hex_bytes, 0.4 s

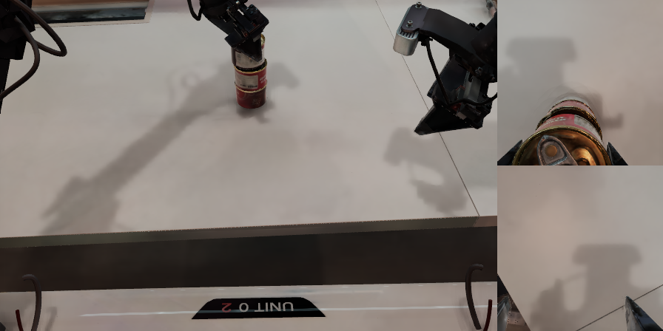R 219 365 430, -37 91 17, 44 1 90, 75. L -13 373 602, 36 92 17, 44 0 -90, 52. Camera 479, -2 73 68, 100 3 0

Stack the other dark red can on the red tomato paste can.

80080080080080080022B7F57E480E800800800964
